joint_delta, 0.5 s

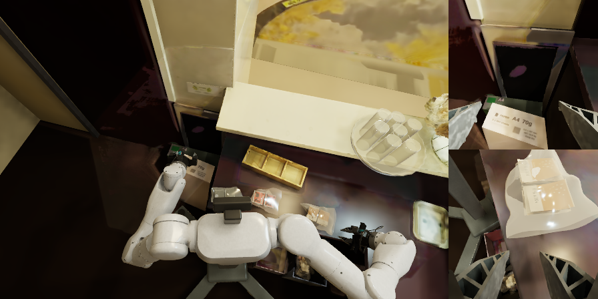R joints 15 42 -39 -71 25 -33 76, 45 -536 44, 34 47 -81, 81 -59 0, 32. L joints 98 -55 -81 -125 -51 52 29, 450 201 134, 78 -10 -61, -14 -99 -2, 83. Camera -126 34 1279, 46 -2 -89, -4 -100 0

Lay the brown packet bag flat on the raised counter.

R536438386582577412495499
